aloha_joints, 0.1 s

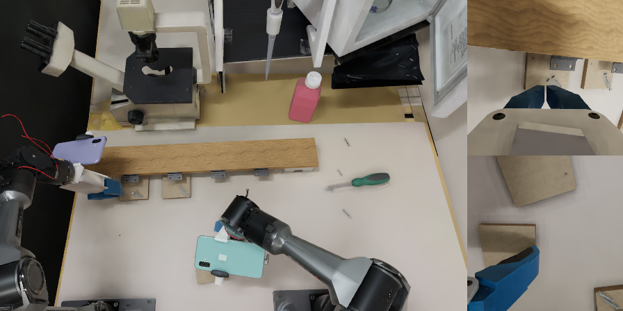R joints 51 89 -61 -1 64 20, 201 -73 42, 3 2 -100, 18 98 3, 97. L joints 17 96 -66 -27 65 155, 313 254 60, 15 -40 -90, 11 -90 42, 2. Camera 31 -43 973, 38 -2 -92, -4 -100 1
[0.294, 1.668, -1.156, -0.469, 1.133, 2.699, 0.02, 0.895, 1.558, -1.056, -0.024, 1.124, 0.348, 0.75]

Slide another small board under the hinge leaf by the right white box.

[0.294, 1.668, -1.156, -0.469, 1.133, 2.699, 0.02, 0.928, 1.612, -1.076, -0.024, 1.102, 0.384, 0.76]
